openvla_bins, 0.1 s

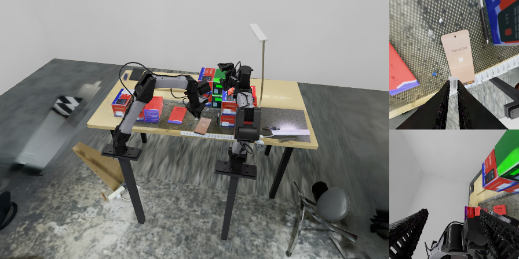R 137 -301 1277, -55 -56 62, 15 67 73, 94. L 18 -78 1441, 17 68 71, 83 30 -48, 15. Camera 976, 0 -75 -66

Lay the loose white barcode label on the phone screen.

128 128 128 128 128 128 255 134 130 133 129 130 126 30
